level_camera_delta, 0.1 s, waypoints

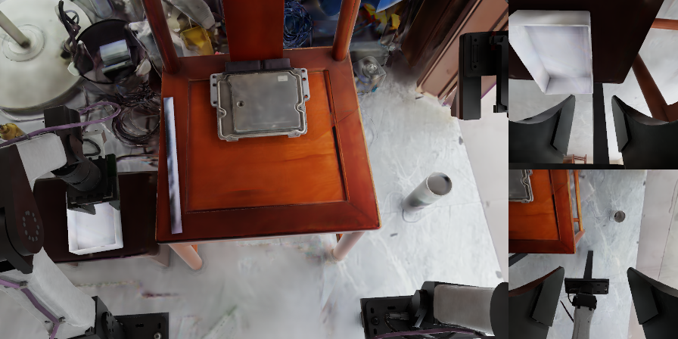R 305 540 276, -4 89 46, 100 1 7, 87. L -337 908 232, 2 100 2, 99 -2 15, 50. Camera 1274, -2 95 32, 100 2 0

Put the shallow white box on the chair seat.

L499507498499499502501
